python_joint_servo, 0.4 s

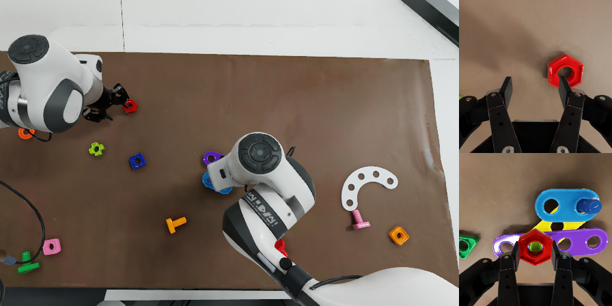R joints 13 21 24 -106 -7 126 -115, 504 -33 68, -4 2 -100, 42 91 0, 44. L joints 5 36 -16 -86 11 121 -52, 708 370 37, 0 0 -100, 67 -75 0, 60. Camera 459 14 760, 15 -2 -99, 0 -100 2
right.servo_j([0.226, 0.372, 0.414, -1.856, -0.116, 2.192, -2.003])
right.gripper.move(0.044)
left.servo_j([0.089, 0.626, -0.271, -1.498, 0.183, 2.106, -0.901])
left.gripper.move(0.060)

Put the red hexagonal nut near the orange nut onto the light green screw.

right.servo_j([0.233, 0.374, 0.402, -1.836, -0.170, 2.193, -1.963])
right.gripper.move(0.005)
left.servo_j([0.061, 0.650, -0.251, -1.444, 0.172, 2.074, -0.911])
left.gripper.move(0.059)
